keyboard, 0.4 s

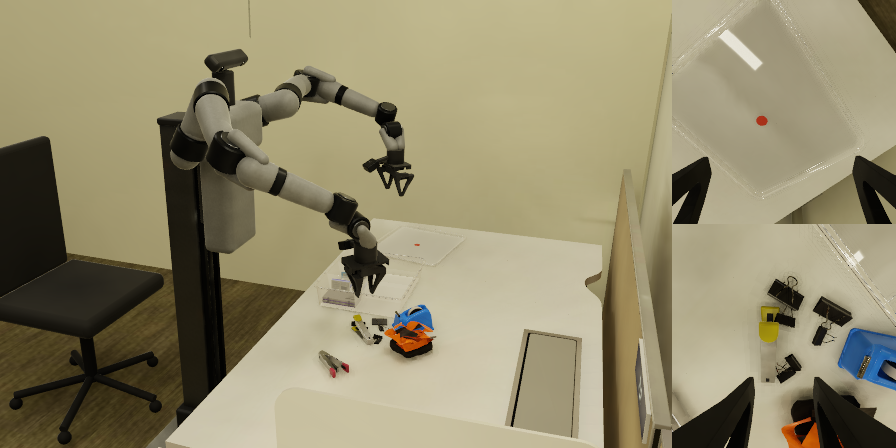R 71 734 1529, 0 100 9, 90 -4 44, 37. L 191 654 2123, 0 100 0, -42 0 91, 89. Camera 850, 0 34 94, 100 0 0

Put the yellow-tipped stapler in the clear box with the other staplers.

R> a2 f14 s17 i1 e3 j1 x1
